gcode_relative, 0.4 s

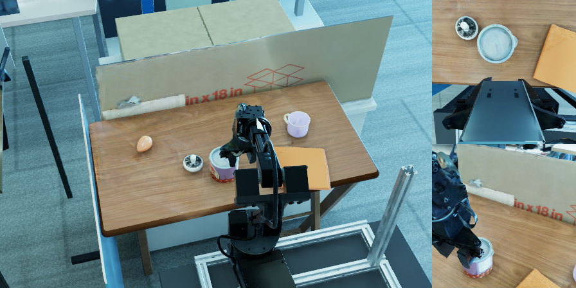R 165 -28 112, 21 3 -98, 0 -100 -3, 35. Camera -545 235 980, 65 -19 -74, -28 -96 0

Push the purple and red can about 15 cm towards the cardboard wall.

G91 G1 X-4.2 Y11.0 Z-18.9 A-1.0 B-6.8 C-1.7 S35.5
